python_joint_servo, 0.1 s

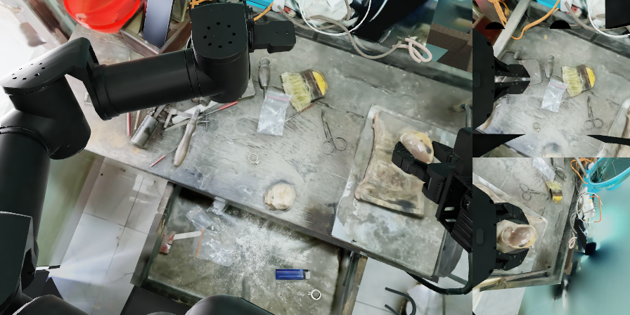R joints -10 -42 19 -114 -52 59 -10, 507 -201 47, 58 28 -76, 44 -90 0, 68. L joints -51 35 -65 -94 -26 83 -82, 468 207 34, 1 0 -100, -86 -50 -1, 9. Camera 158 56 828, 21 10 -97, 43 -90 0
right.servo_j([-0.183, -0.729, 0.326, -1.982, -0.905, 1.030, -0.173])
right.gripper.move(0.068)
left.servo_j([-0.898, 0.618, -1.133, -1.645, -0.453, 1.445, -1.435])
left.gripper.move(0.009)

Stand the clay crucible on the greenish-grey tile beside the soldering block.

right.servo_j([-0.186, -0.739, 0.296, -2.020, -0.943, 1.073, -0.189])
right.gripper.move(0.057)
left.servo_j([-0.898, 0.655, -1.087, -1.751, -0.451, 1.490, -1.456])
left.gripper.move(0.000)
